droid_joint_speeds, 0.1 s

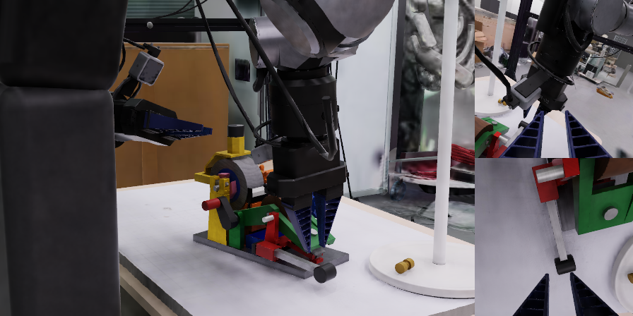R joints -36 -45 63 -110 -37 78 -116, 271 -152 70, 8 7 -99, 99 11 9, 25. L joints 28 28 -36 -103 -34 -41 43, 163 -18 221, 55 -83 5, -80 -51 33, 25. Camera -261 -909 385, 47 86 -21, 88 -48 0

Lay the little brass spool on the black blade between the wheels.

[0.18, -0.18, -0.06, -0.20, 0.13, -0.15, 0.15, 0.75, -0.16, -0.05, 0.06, 0.12, 0.10, -0.13, -0.05, 0.75]
